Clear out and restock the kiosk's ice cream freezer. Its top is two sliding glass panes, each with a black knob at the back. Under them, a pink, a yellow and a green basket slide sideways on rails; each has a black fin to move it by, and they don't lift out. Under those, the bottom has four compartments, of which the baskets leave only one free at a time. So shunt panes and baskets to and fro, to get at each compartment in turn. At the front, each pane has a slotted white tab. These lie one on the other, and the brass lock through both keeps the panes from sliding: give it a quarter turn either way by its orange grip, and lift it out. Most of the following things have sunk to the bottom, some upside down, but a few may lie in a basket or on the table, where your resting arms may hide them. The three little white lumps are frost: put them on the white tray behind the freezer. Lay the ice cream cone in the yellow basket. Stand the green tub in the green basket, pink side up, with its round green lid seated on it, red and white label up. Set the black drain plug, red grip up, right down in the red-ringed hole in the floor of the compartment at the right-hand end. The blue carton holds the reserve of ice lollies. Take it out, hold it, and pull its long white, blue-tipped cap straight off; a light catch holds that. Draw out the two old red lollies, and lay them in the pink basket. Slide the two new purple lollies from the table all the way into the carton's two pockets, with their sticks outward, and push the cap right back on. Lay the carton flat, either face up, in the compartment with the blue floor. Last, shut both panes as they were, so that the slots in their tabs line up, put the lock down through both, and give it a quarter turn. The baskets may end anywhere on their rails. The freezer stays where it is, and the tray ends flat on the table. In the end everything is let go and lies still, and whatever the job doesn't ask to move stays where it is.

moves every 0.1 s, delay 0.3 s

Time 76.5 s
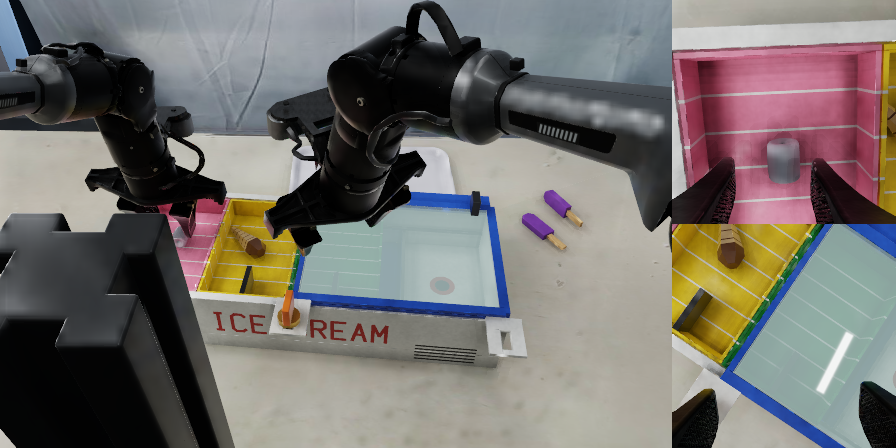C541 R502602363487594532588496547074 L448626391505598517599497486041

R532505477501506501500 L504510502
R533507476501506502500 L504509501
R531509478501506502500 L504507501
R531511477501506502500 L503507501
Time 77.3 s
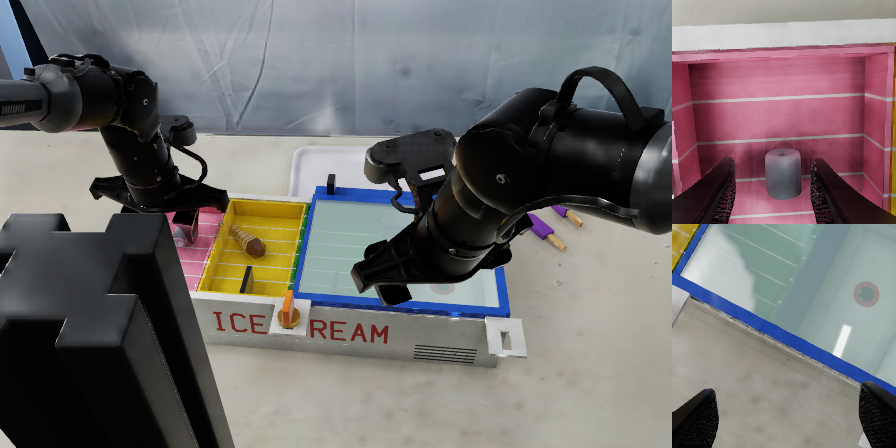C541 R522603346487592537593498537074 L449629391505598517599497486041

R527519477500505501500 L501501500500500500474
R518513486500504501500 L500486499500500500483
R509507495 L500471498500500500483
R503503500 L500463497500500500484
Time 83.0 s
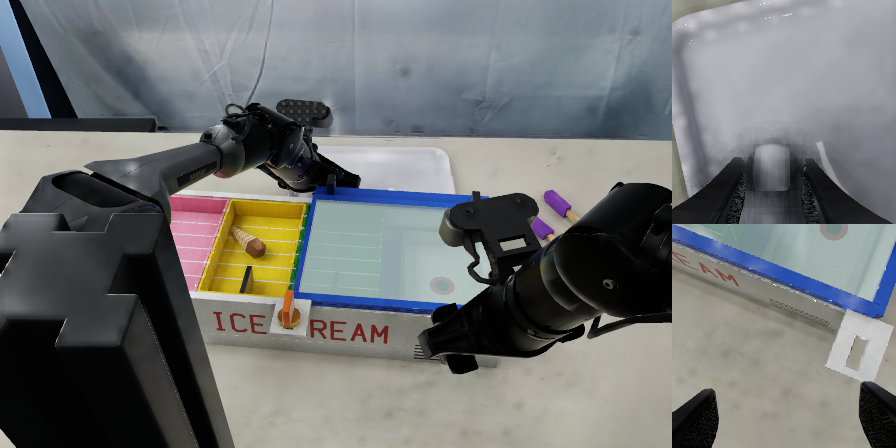C541 R534609335488591539595500530074 L493643434523580556594496466031

hold
L498479493
L495459486
L486449478498499500490
L479449473496498500490
L473465469493496501494
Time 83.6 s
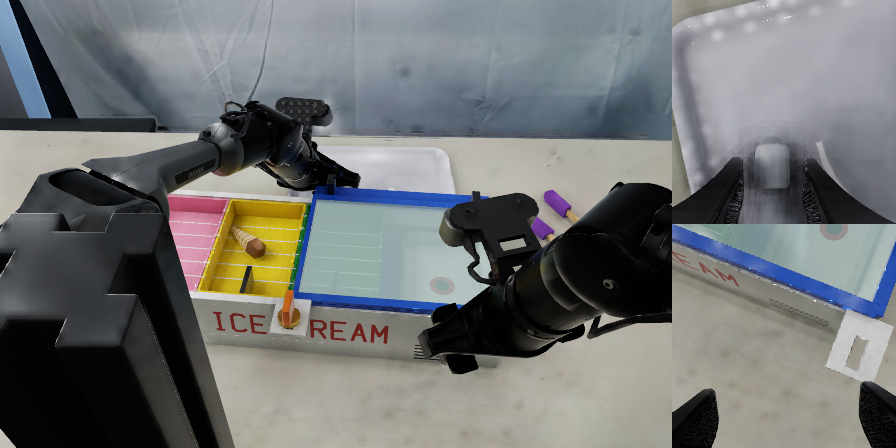C541 R534609335488591539595500530074 L493640433523580556594496466032

L468480468490495502500
L467490470489494502500
L467495469489494501500
L467496467489494501500
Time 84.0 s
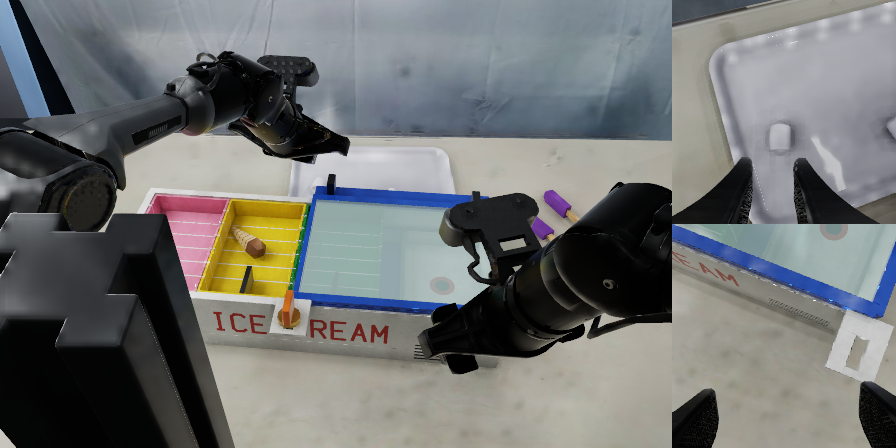C541 R534609335488591539595500530074 L488622425522580556595496468022

L469497467489494501500
L470499465489494501500
L470501463489494501500
L471503463489494501500
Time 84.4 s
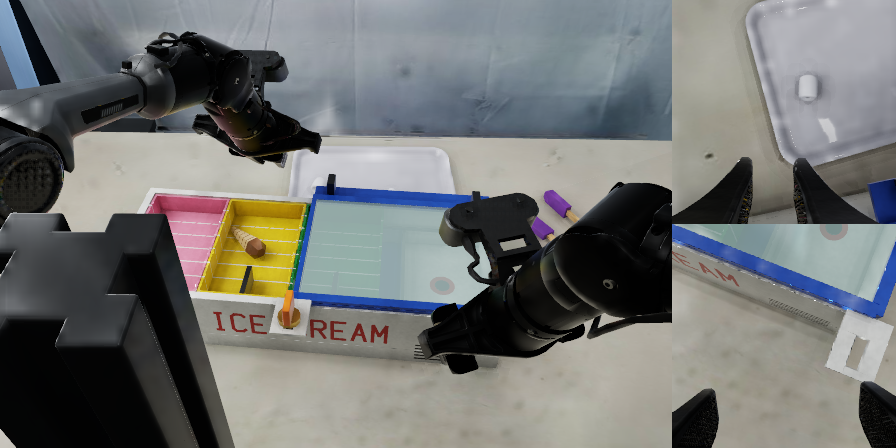C541 R534609335488591539595500530074 L478617416518585549596496473022

L472505462489494501500
L472506461488494501500
L473507462488494501500
L474509460488494502500
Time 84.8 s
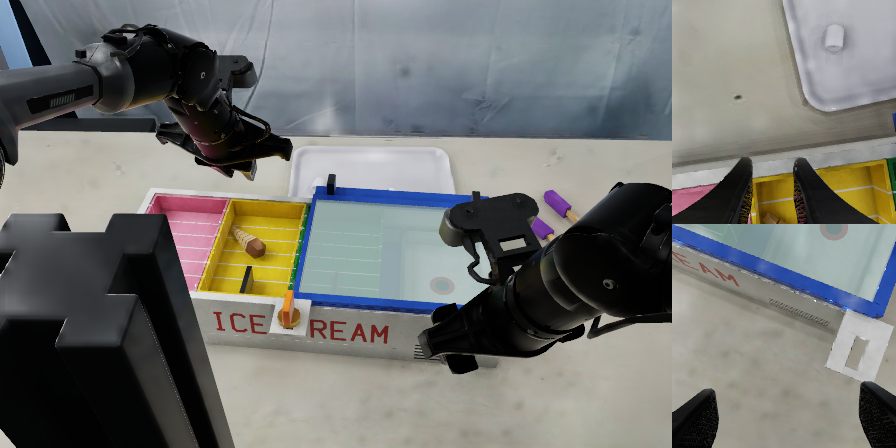C541 R534609335488591539595500530074 L468615405514590542597496478022

L474511459488494502500
L476511460489494502500
L476512459488494501500
L476512458488494501500
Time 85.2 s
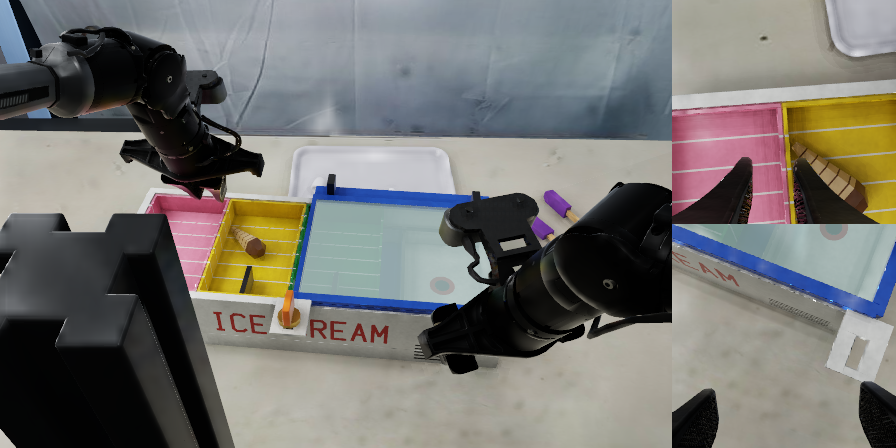C541 R534609335488591539595500530074 L461615396510593535598496483022

L477512458488495501500
L481516463489495501500
L484521468491496501500
L489523479493497501500
